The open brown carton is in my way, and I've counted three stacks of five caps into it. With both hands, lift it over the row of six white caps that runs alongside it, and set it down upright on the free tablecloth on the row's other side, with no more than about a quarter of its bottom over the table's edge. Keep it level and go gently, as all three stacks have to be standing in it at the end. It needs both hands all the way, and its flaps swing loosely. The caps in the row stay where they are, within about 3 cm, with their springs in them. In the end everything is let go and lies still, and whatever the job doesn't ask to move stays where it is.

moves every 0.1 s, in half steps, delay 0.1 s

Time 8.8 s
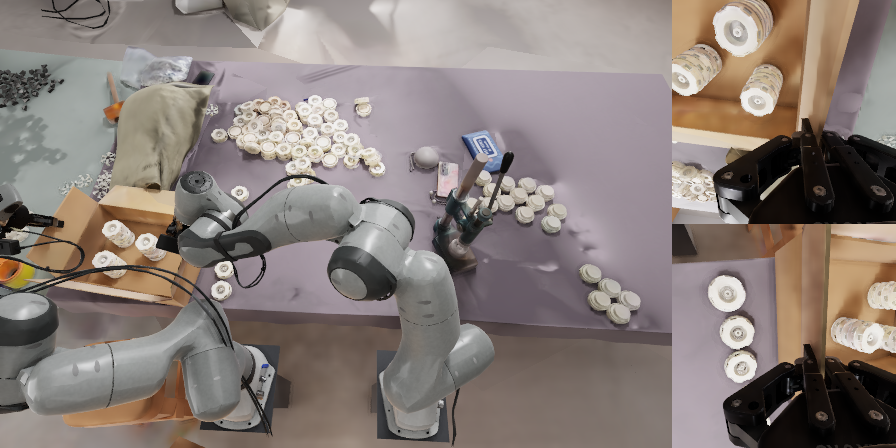C563 R390743355462592494408463515004e519647315 L291739372517593532402514513004e365657269

R497456476 L499454477
R496448484 L498446485
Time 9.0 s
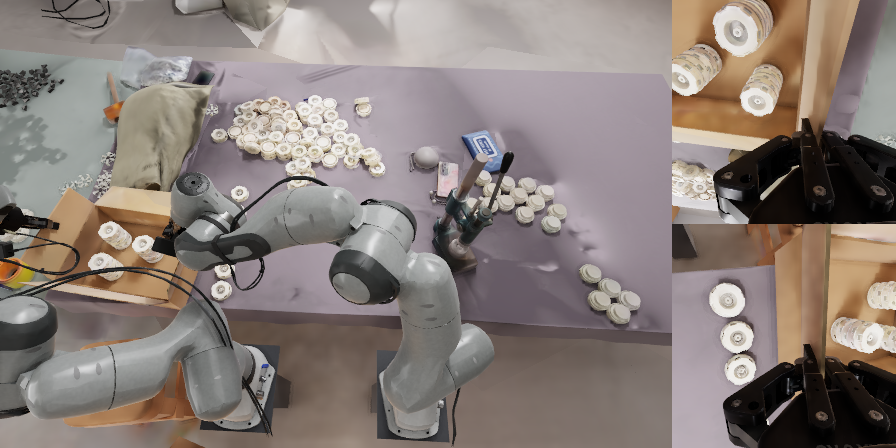C563 R390740352462592494408463515004e519645314 L290737370517593532402514513004e366656268

R499446489 L501446490
R499460498 L499458496
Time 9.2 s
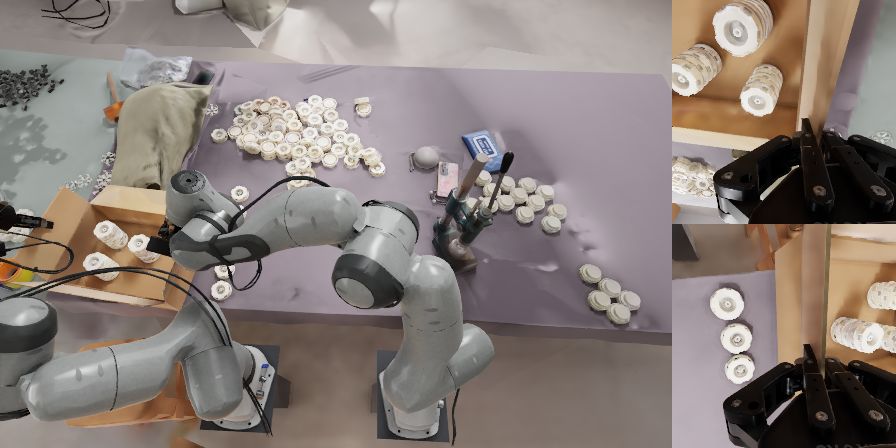C563 R390734350462592494408463515004e521643312 L290731368517593532402514513004e368654267

R498472499 L501468498
R498488499 L501484498
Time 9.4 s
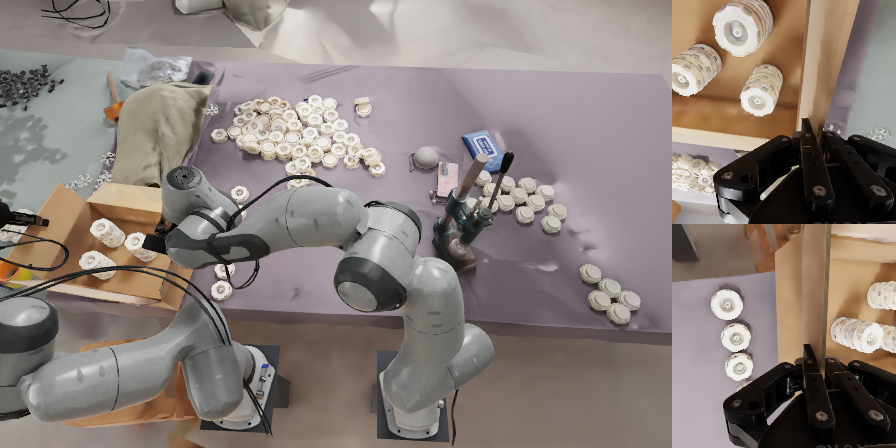C563 R390730350462592494408463515004e521642310 L290727368517593532402514513004e368653267

R500492500 L501490498
R500494500 L501494498
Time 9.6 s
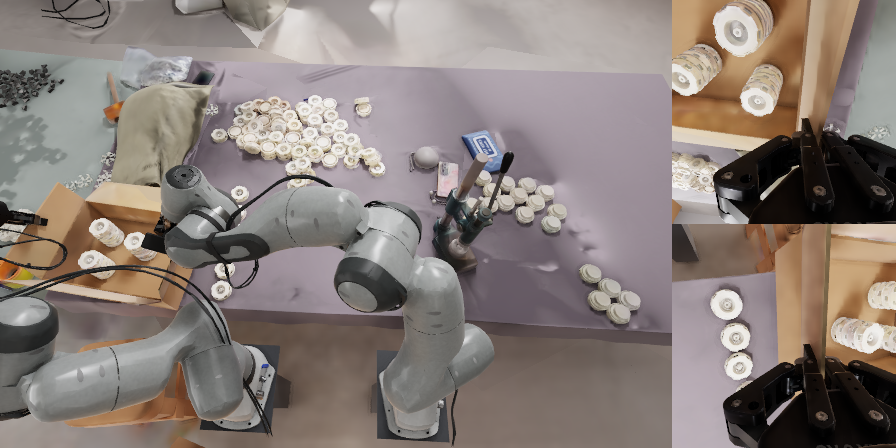C563 R389730350462592494408463515004e521642310 L290726368517593532402514513004e369653267

R500494500 L500494500
R500494500 L500494500
R500494500 L500494500
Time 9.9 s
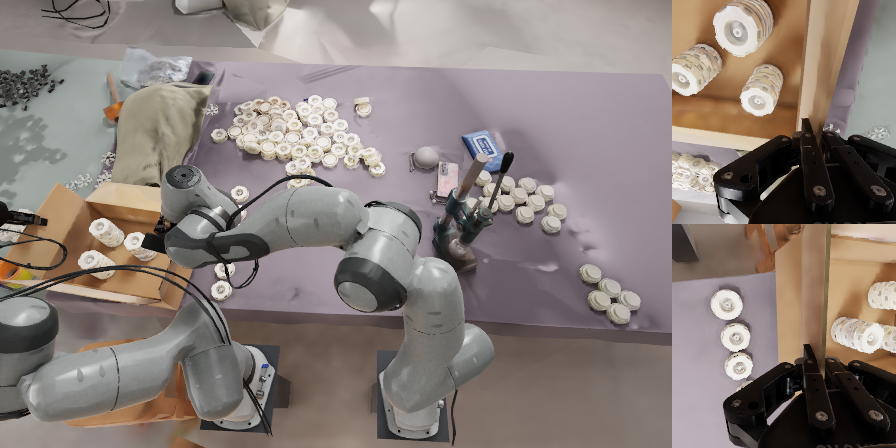C563 R389730350462592494408463515004e521641310 L290726368517593532402514513004e369653267

R500496500 L501496498
hold
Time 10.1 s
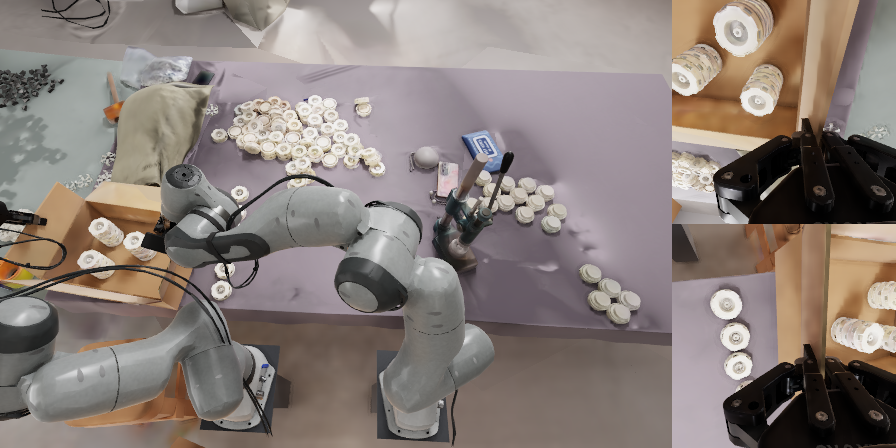C563 R389729350462592494408463515004e521641310 L290726368517593532402514513004e369653267

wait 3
R504498501 L506500502
R508498502 L510498503
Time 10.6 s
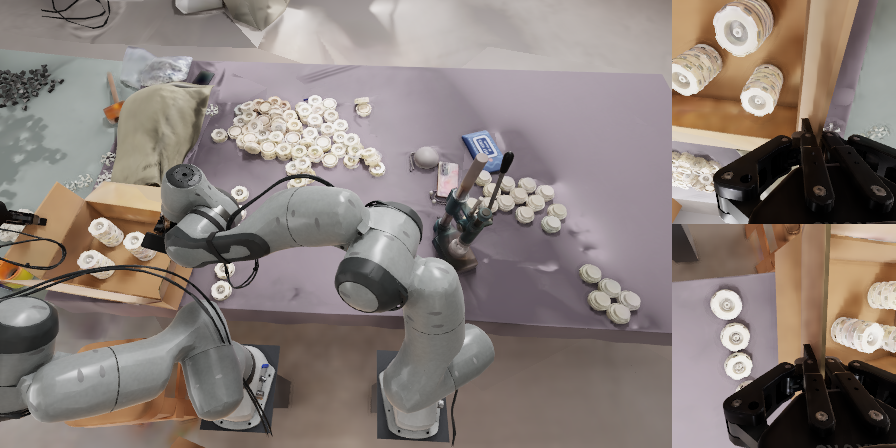C563 R390729350461592494408463515004e522641310 L290726367517593532402514513004e369652267

R521496506 L524496505
R531494507 L533494508
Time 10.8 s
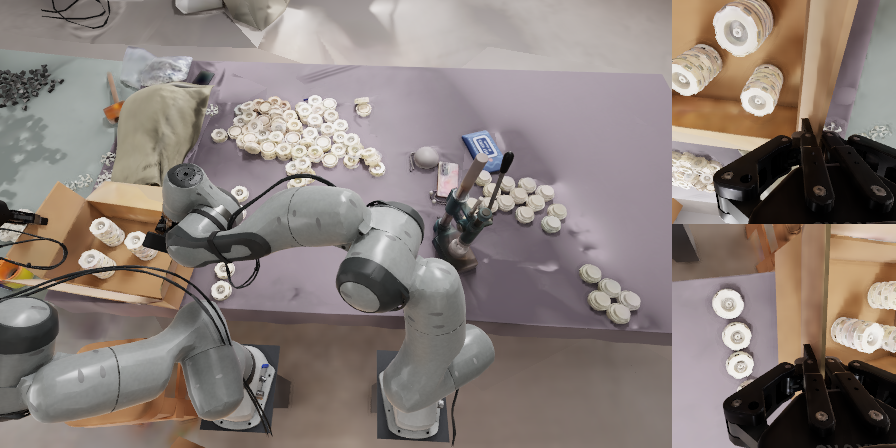C563 R391729350462592494408463515004e523640310 L292725368517593532402514513004e369652267

R550492513 L553494512
R562490515 L563494513
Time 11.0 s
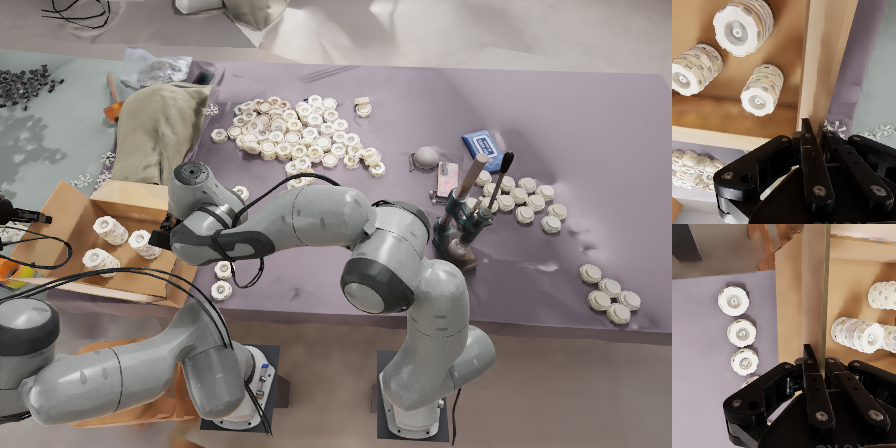C563 R394729351462592494408463515004e524639309 L294725369517593532402514513004e371651266

R576490517 L577494515
R583490517 L583494515
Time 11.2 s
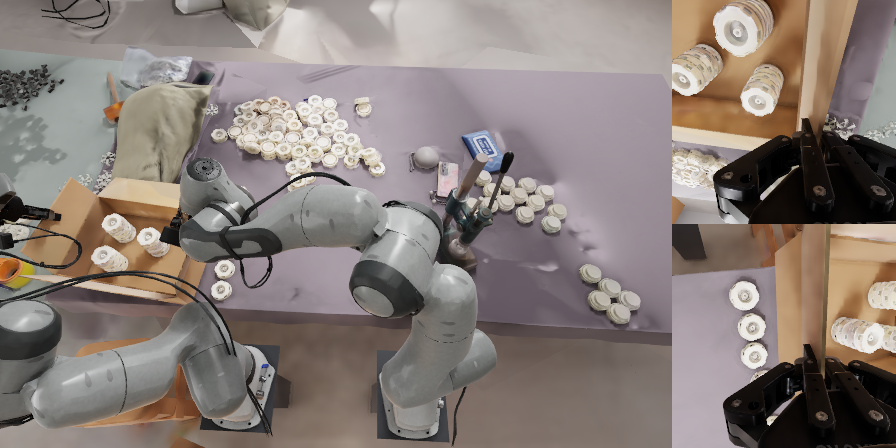C563 R402728353462592494408463515004e529635306 L303724371518593532402514513004e375647264

R587494518 L588496514
R587498518 L590498515
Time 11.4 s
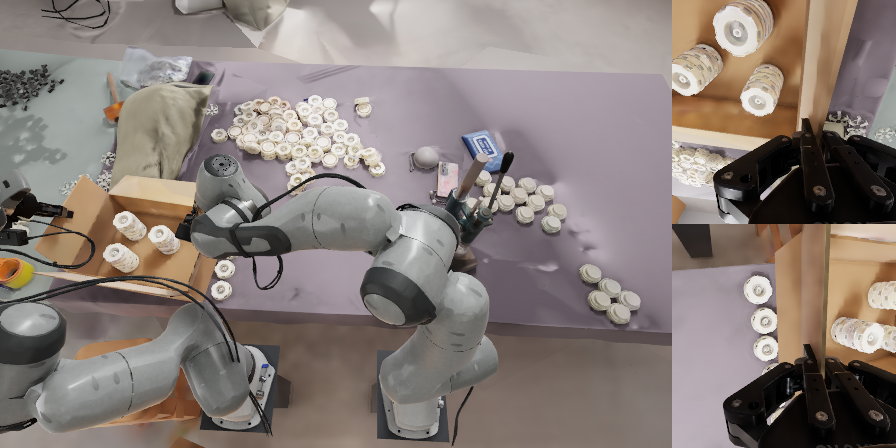C563 R411727355462592494408463515004e534632302 L312723373518593532402514513004e379643262

R587498516 L588500512
R590498515 L591500511
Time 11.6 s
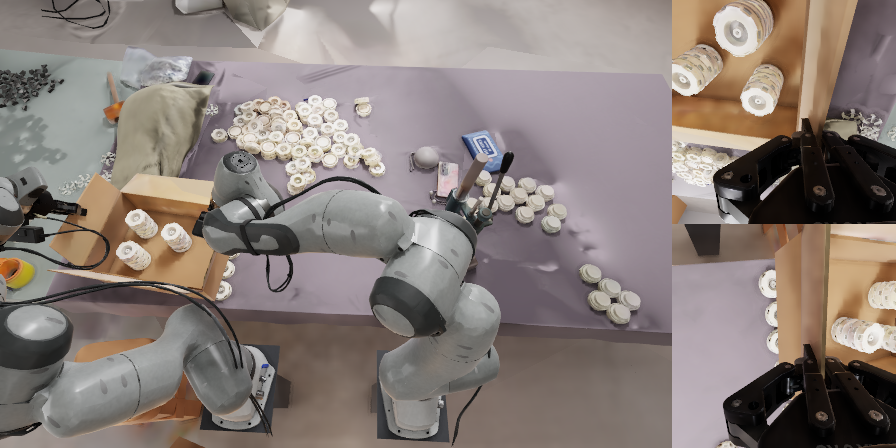C563 R421727357462592494408463515004e538629297 L321723375517593532402514513004e383640261

R588496512 L589500508
R588496512 L589500508
